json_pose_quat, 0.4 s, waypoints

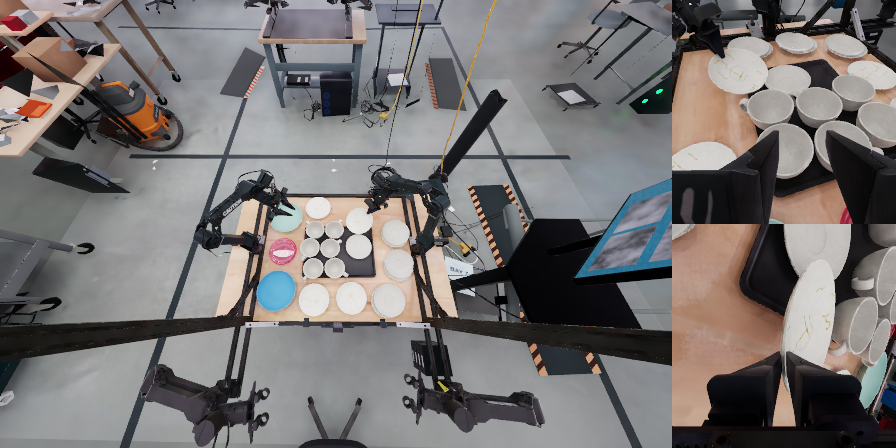R 200 -182 96, -39 52 -76, -37 66 65, 3. L 130 224 241, -27 -84 -47, -95 30 2, 32. Camera -301 4 1055, 41 0 -91, 0 -100 0
{"right": {"position": [0.200, -0.182, 0.096], "rotation": [0.128, 0.252, -0.903, -0.323], "gripper": 0.003}, "left": {"position": [0.130, 0.224, 0.241], "rotation": [0.420, 0.511, -0.688, 0.299], "gripper": 0.032}}

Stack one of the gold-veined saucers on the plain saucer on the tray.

{"right": {"position": [0.119, -0.192, 0.081], "rotation": [0.201, 0.405, -0.803, -0.388], "gripper": 0.000}, "left": {"position": [0.130, 0.224, 0.240]}}
